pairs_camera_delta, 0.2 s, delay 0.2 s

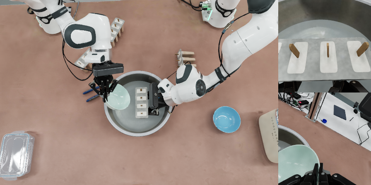R -152 30 862, 1 94 34, -87 18 -47, 7. L 27 69 1041, -65 25 72, 0 -95 32, 61. Camera 1042, -3 -32 -95

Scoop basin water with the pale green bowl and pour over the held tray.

R: position x=+16 y=+10 z=+36 rotation rx=-2.3 ry=-7.9 rz=+3.6 grip=-7 | L: position x=+2 y=+2 z=+7 rotation rx=+0.2 ry=+0.2 rz=-0.1 grip=-40
